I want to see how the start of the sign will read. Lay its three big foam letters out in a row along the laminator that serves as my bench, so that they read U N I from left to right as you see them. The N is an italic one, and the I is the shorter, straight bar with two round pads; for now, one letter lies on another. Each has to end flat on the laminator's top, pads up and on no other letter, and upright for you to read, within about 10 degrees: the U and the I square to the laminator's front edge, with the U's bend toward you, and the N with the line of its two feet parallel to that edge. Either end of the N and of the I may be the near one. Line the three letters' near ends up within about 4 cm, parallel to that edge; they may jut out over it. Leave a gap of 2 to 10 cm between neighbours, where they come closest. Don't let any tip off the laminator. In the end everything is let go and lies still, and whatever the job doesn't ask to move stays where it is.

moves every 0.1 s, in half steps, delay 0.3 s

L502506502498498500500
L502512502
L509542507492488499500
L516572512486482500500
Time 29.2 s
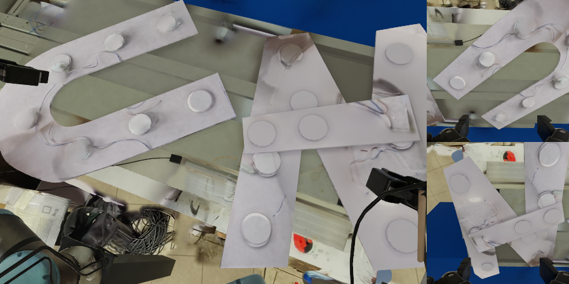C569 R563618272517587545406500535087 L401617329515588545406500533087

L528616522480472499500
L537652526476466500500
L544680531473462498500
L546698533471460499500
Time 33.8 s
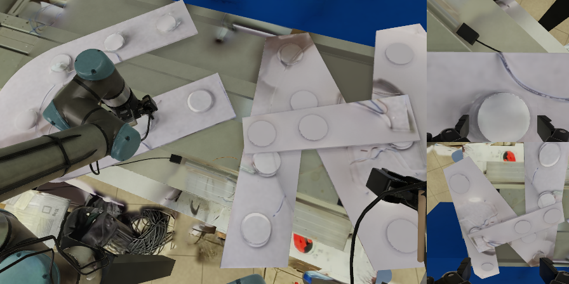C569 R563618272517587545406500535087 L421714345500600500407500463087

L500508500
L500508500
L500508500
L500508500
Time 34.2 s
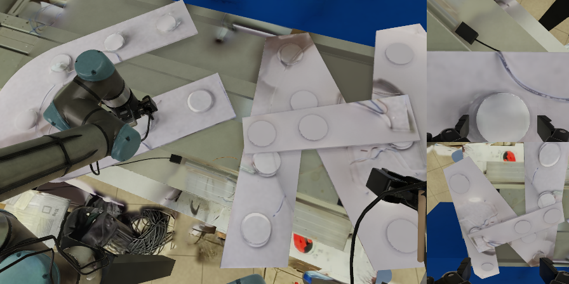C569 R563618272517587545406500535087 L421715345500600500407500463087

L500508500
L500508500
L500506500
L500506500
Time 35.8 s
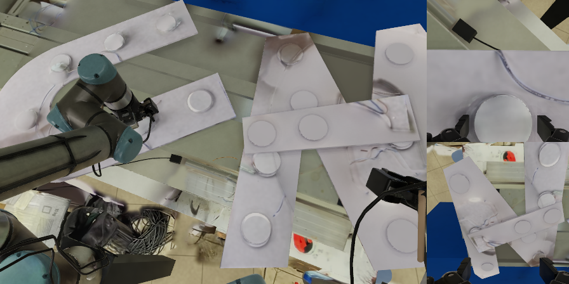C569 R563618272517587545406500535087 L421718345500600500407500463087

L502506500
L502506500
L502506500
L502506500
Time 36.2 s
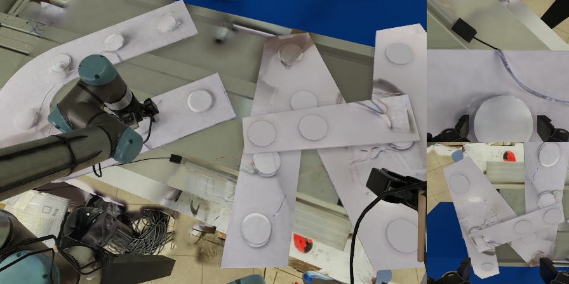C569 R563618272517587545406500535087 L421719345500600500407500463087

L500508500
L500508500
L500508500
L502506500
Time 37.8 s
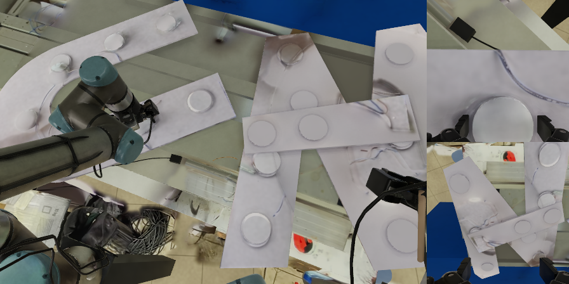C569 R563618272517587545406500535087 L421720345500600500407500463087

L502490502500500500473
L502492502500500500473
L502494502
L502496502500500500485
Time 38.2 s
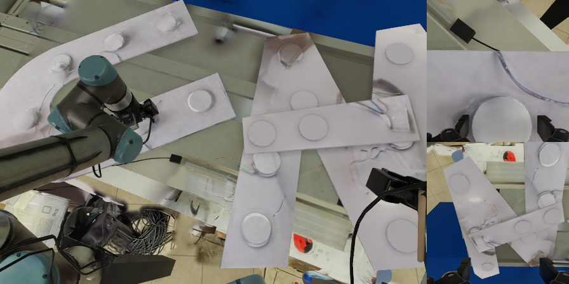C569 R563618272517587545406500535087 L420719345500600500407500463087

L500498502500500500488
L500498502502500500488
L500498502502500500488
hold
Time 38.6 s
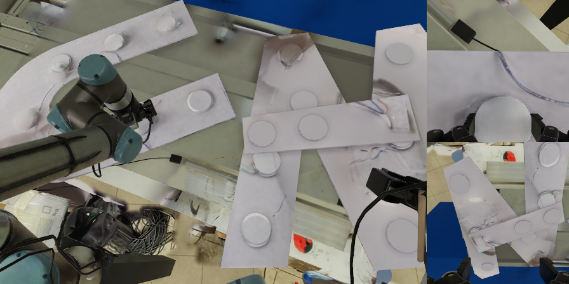C569 R563618272517587545406500535087 L421719345500600500407500463072

hold
hold
hold
hold
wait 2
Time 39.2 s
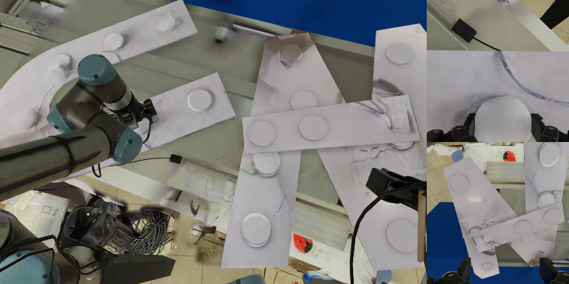C569 R563618272517587545406500535087 L421718345500600501407500463072

hold
L502498498498500500490
L502494498496500501490
L502484498494500499490
L502476500491500497490
L505476505491498497490
L506478511494496499490
L519486527496492499490
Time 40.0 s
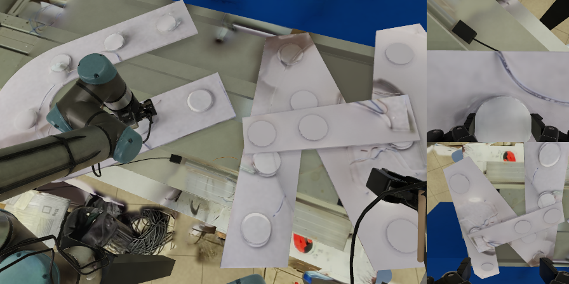C569 R563618272517587545406500535087 L421718345500600500407500463072

L530492544498488500490
L546496569498480500490
L560500589498474500490
R501504504 L567502610500468500490
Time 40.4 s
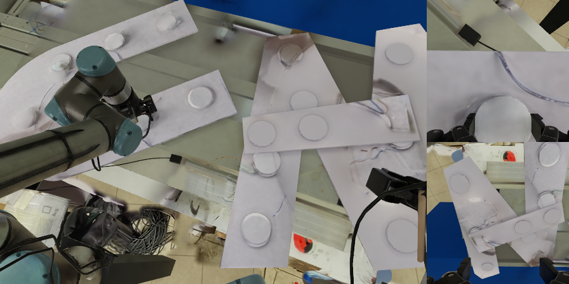C569 R563618272517587545406500535087 L422715346501600497407500462072

R499510506498498500500 L572502626500464500490
R498534525494494501500 L567504637500462500490
R494558539488490502500 L565504645500460500490
R492592564484488503500 L556504651498460500490
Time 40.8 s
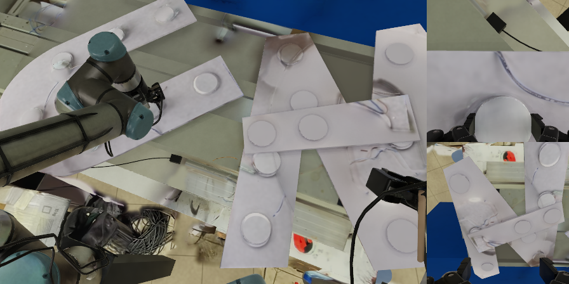C569 R563618272517587545406500535087 L428714354502600497410500455072

R489618581480484503500 L548504654498460502490
R488638595478482504500 L535504658498458502490
R485650604476482504500 L525504660498458502490
R484656608476482504500 L509504663500458502490
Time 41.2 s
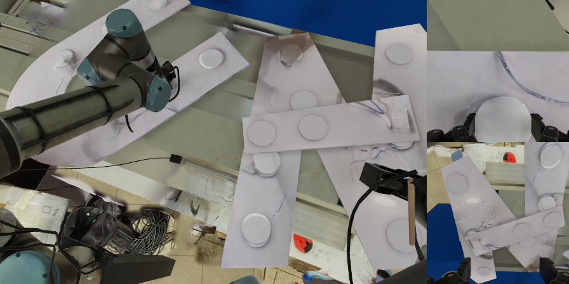C569 R563624277515589543405501531087 L437714373503600497420500440072

R482660610476482502500 L499506662500456500490
R482662612476480502500 L480506661500456500490
R482662612476480502500 L464506658500456500490
R482662612476480504500 L440506650498456500490
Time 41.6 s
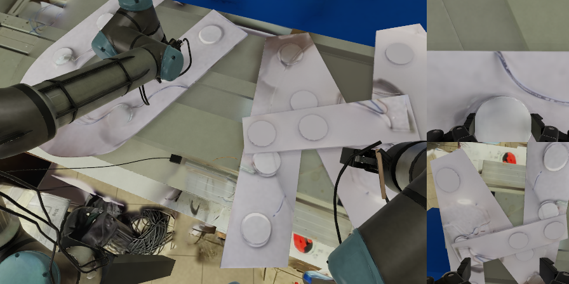C569 R562641289510593535403502524087 L442714392503600497431500428072

R484662612476480504500 L420504641498456500490
R484660612476480504500 L397504614498460500490
R484660612476480502500 L379504591498462502490
R484660612476480502500 L380506557500470502490
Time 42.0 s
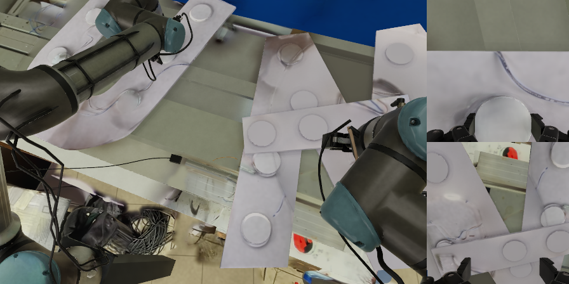C569 R560661302506596526401502516087 L439715411503600498445500417072

R484660612476480502500 L385506529500476502490
R484660612476482504500 L408510509500484502490
R486660612476482504500 L431516497501490504490
R487646602476482504500 L454520493501494504490
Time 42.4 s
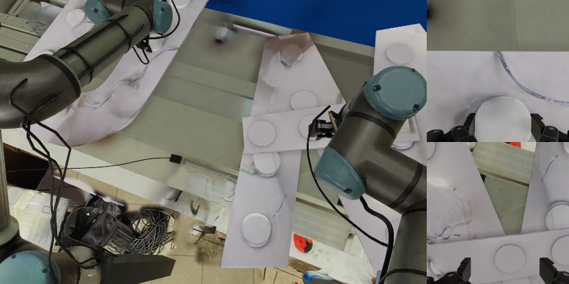C569 R558680316503599516400502507087 L426715423503600498458500409072

R489632593478482504500 L471522495501496506490
R491600570482486503500 L481520497501498506490
R492572550488488502500 L488516498
R495544529492492501500 L492512499
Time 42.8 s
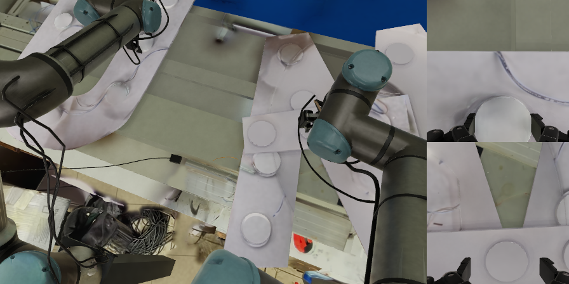C569 R556698329501600507400501499087 L418716424502600499463500407072

R497526517496496501500 L496510499
R499514508 L496508499
R499506504 L498508498
L498506498
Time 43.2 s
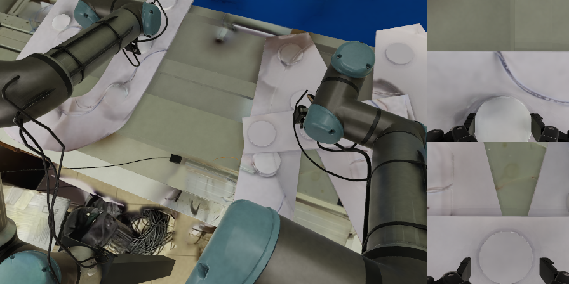C569 R555708336500600501400500494087 L416718423501600499463500407072

L498504498
hold
hold
hold
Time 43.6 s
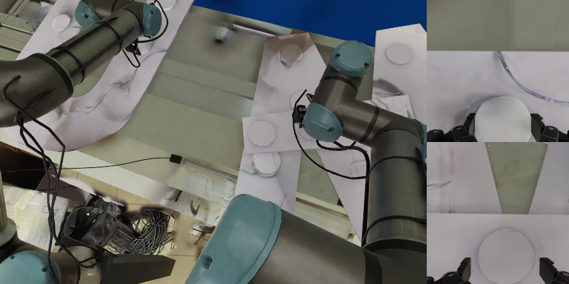C569 R555709337499600500400499493087 L416719423500600499463499407072

hold
R500502500
R500504500
R500506500
R500508500
R500508500
R498510498
R498510498
R498508498
R498508498
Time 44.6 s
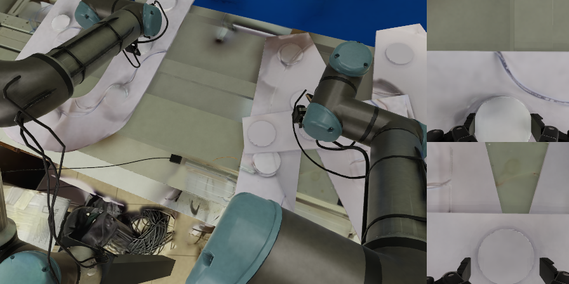C569 R555710337499600500400499493087 L416719423500600499463499407072

R498508498
R498508498
R498508500
R498510500
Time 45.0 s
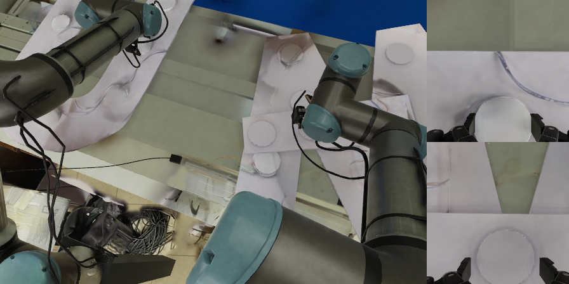C569 R555711337499600500400499493087 L416719423500600499463499407072

R498510500
R500510498
R500508498
R500508498
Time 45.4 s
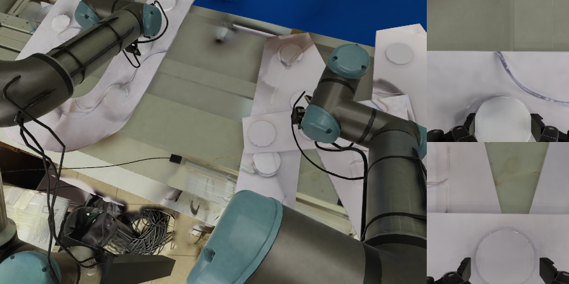C569 R555712337499600500400499493087 L416719423500600499463499407072

R500508498
R500508500
R500508500
R500510500
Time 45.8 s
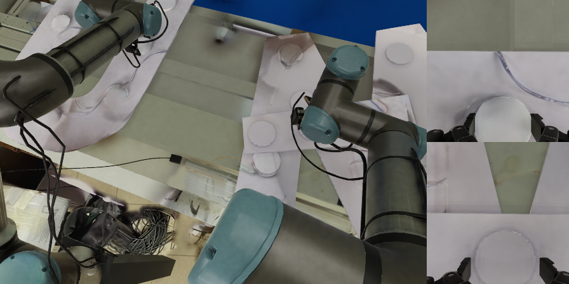C569 R555713337499600500400499493087 L416719423500600499463499407072

R500510498
R500510498
R500508498
R500508498
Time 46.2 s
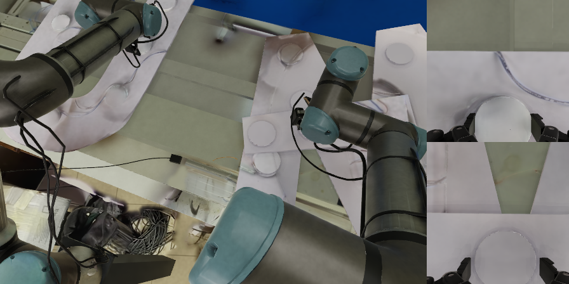C569 R555714337499600500400499493087 L416719423500600499463499407072

R500508500
R500508500
R500508500
R500508498
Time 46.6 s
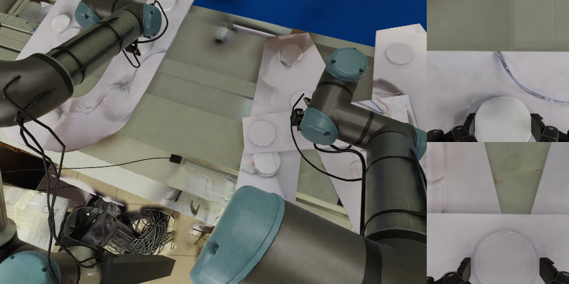C569 R555714337499600500400499493087 L416719423500600499463499407072

R500510498
R500510498
R500510498
R500510500
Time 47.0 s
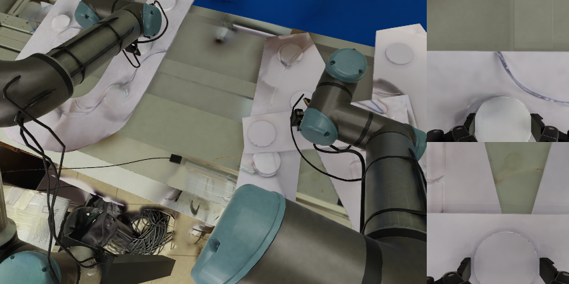C569 R555715337499600500400499493087 L416719423500600499463499407072

R500508500
R500508500
R500508498
R500510498
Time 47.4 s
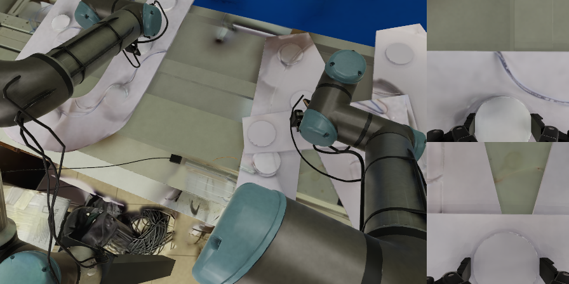C569 R555716337499600500400499493087 L416719423500600499463499407072

R500510498
R500510498
R500510500
R500510500
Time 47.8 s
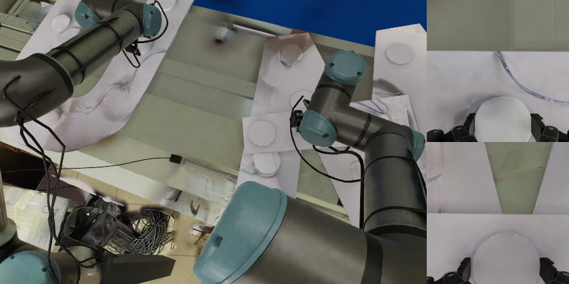C569 R555717337499600500400499493087 L416719423500600499463499407072

R500510500
R500500500
hold
R500498498
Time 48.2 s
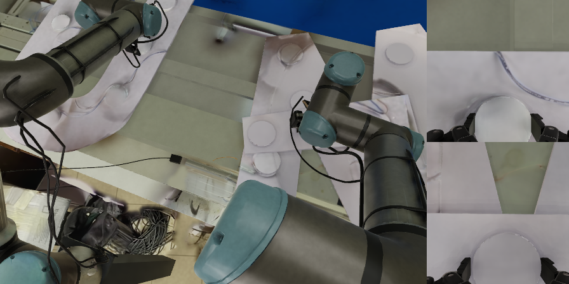C569 R555718337500600500400500493087 L416719423500600499463499407072

R500496498
hold
R500492498
R500488500
R500488500500500500482
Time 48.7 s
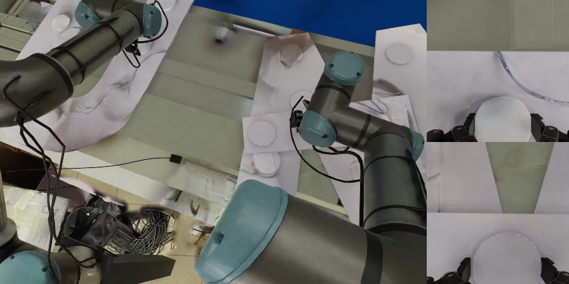C569 R555718337500600500400500493087 L416719423500600499463499407072

R500490502502500500482
R500492502502500500482
R500494500
R500496500502500500489
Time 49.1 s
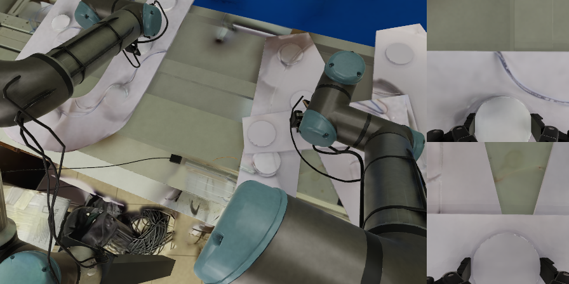C569 R555717337499600500400499493087 L416719423500600499463499407072

R500496500502500500488
R500496500500500500488
hold
hold
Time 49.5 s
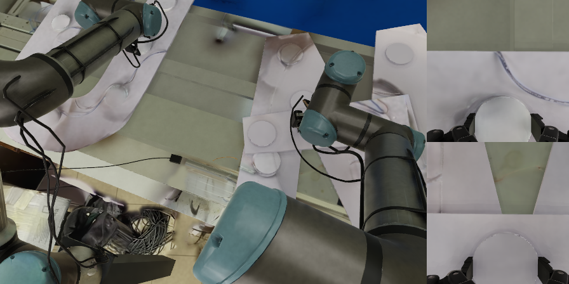C569 R555717337499600500400500493081 L416719423500600499463499407072

hold
hold
hold
hold
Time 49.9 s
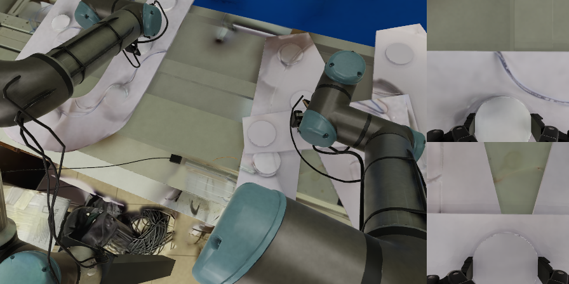C569 R555717337499600500400499493081 L416719423500600499463499407072

hold
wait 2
R500496500 L500500500500500500515
R500490500 L500500500500500500515
R500468500 L500500500500500500515
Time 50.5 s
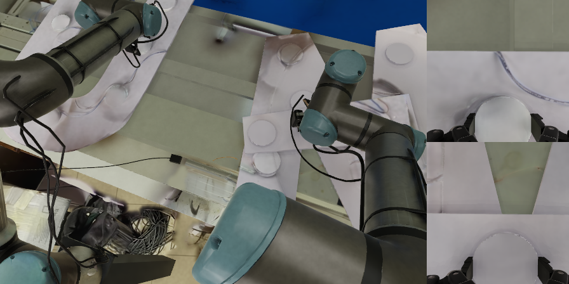C569 R555716337499600500400499493081 L416719423500600499463499407072

R500446500 L500500500500500500515
R502434498500498498490 L500494500502500500512
R505430493 L500486500
R512444478500488498490 L500458500
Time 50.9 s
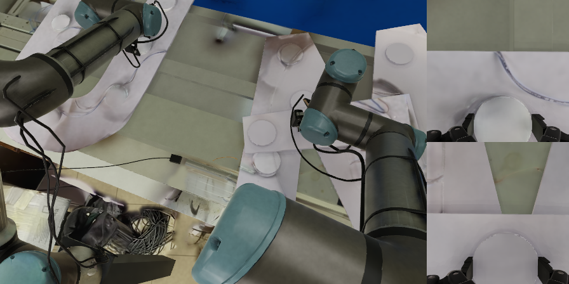C569 R555715337499600500400499493081 L416719423500600499463499407082

R520460464500480500490 L500434498
R536476439500466500490 L513424484
R547488419500456500490 L526420473500498500500
R558494401500446500490 L557440440
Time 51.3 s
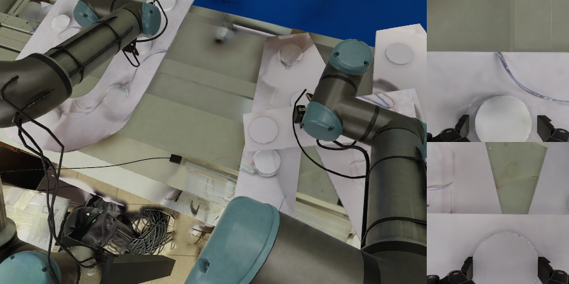C569 R555707336500600500400500492081 L416717423500600500463500407087

R567498391500440500490 L584460411500496500500
R572498387500438500490 L612480380500494500500
R574500384500436500490 L631492361500494500500
R578500384500434500490 L643498346500494500500
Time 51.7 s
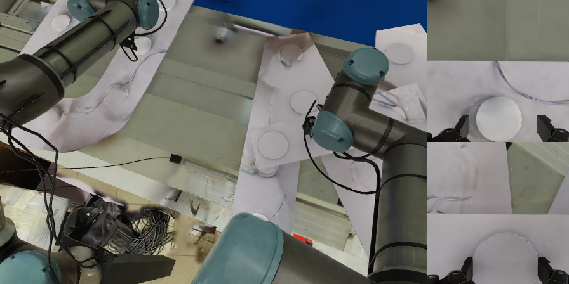C569 R561705327500600500403500475081 L419708420500600500464500407087

R578500384500434500490 L650500339500494500500
R580500385500434500490 L653502335500494500500
R580500385500434500490 L654502332500494500500
R582500387500434500490 L654504332500494500500
